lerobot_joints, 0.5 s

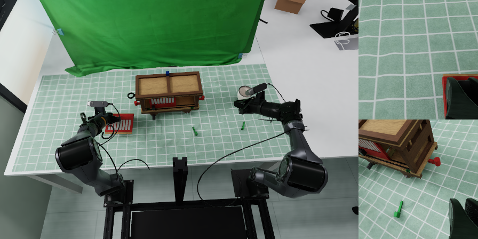R joints -19 70 -41 61 54 -77, 303 -236 208, 58 55 -61, 51 -82 -25, 9. L joints 19 87 -32 79 -15 -63, 343 359 78, 67 -3 -74, -5 -100 -1, 14. Camera -170 45 951, 48 -3 -88, -5 -100 1
{"right_j1.pos": -18.6, "right_j2.pos": 70.4, "right_j3.pos": -41.4, "right_j4.pos": 60.7, "right_j5.pos": 53.6, "right_j6.pos": -77.4, "right_grip.pos": 9, "left_j1.pos": 19.5, "left_j2.pos": 86.9, "left_j3.pos": -31.7, "left_j4.pos": 79.3, "left_j5.pos": -15.5, "left_j6.pos": -63.4, "left_grip.pos": 14}

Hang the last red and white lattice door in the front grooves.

{"right_j1.pos": -4.3, "right_j2.pos": 85.9, "right_j3.pos": -42.2, "right_j4.pos": 79.3, "right_j5.pos": 53.2, "right_j6.pos": -90.4, "right_grip.pos": 0, "left_j1.pos": 21.1, "left_j2.pos": 76.6, "left_j3.pos": -41.9, "left_j4.pos": 82.5, "left_j5.pos": -3.3, "left_j6.pos": -68.2, "left_grip.pos": 0}
